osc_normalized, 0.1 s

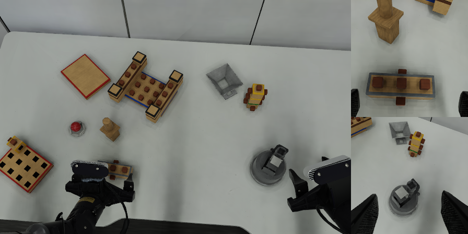R 231 -261 275, 72 23 -66, 39 -91 11, 63. L 228 168 85, 70 -9 -70, -8 -100 5, 99. Camera 28 -14 943, 40 4 -92, 9 -100 0

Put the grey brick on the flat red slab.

[0.000, 0.000, 0.000, 0.000, 0.000, 0.000, -0.25, 0.008, 0.003, -0.023, 0.007, -0.001, 0.001, -1.00]
